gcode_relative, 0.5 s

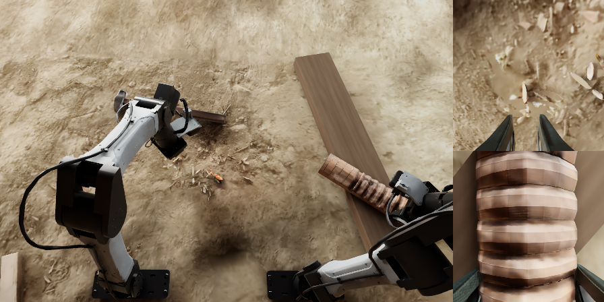R 198 -488 93, 19 26 -95, 79 -61 -1, 72. L 367 139 70, 3 -6 -100, -73 -68 2, 22. Camera 27 -22 853, 40 0 -92, 1 -100 0

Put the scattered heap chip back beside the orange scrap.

T1 G91 G1 X-0.6 Y-3.6 Z-9.4 A0.4 B-0.3 C0.1 S54.7
T2 G91 G1 X1.3 Y0.8 Z-7.6 A0.9 B1.1 C-0.4 S22.6
